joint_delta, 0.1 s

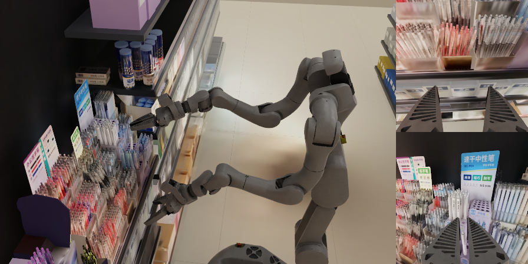R joints -47 0 -14 -100 3 -48 8, 655 -18 302, 89 35 -28, 37 -93 1, 18. L joints 68 0 1 -102 0 55 -1, 524 224 24, 76 -1 -65, -2 -100 -1, 119. Base. Camera 89 1535 1385, 14 -81 -56, -99 -17 0

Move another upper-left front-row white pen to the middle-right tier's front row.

R540522491534500492487512 B500500500
